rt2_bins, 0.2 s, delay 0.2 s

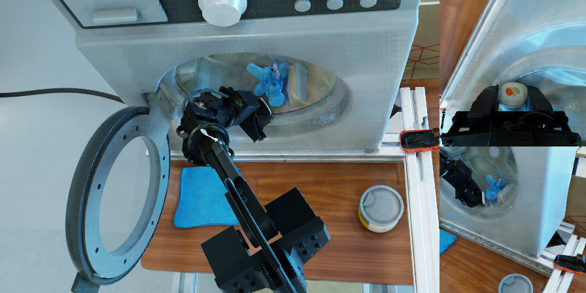R 337 126 127, 45 -33 -83, 79 59 19, 33. Camera 3 0 826, 35 23 -91, 10 -97 -21

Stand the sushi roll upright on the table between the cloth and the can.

0 111 125 126 151 122 113 255
